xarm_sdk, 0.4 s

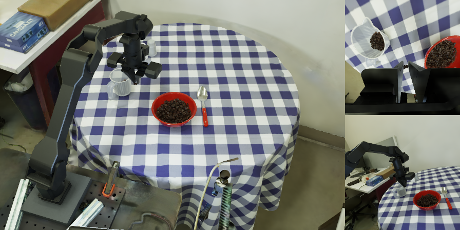R 472 -56 122, 1 1 -100, -8 -100 -1, 9. Camera -320 -432 903, 64 19 -74, 28 -96 -1
arm.set_servo_cartesian([471.9, -55.7, 121.9, -179.4, -0.6, -4.8])
arm.set_gripper_position(86)

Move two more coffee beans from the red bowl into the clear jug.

arm.set_servo_cartesian([494.4, 24.4, 120.4, -179.7, -1.5, 2.7])
arm.set_gripper_position(0)
